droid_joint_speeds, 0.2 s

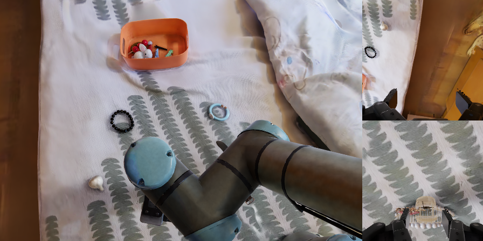R joints 112 -93 139 -139 -95 56, 294 -21 55, 8 -5 -100, 55 84 0, 52. L joints 72 -126 111 -103 -82 -14, 375 321 430, 48 1 -88, 1 100 2, 88. Camera 144 3 760, 39 -17 -91, -39 -92 0

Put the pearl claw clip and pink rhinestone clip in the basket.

[0.00, 0.02, 0.01, -0.04, 0.00, 0.00, 0.41, 0.00, 0.00, 0.00, 0.00, 0.00, 0.00, 0.00]
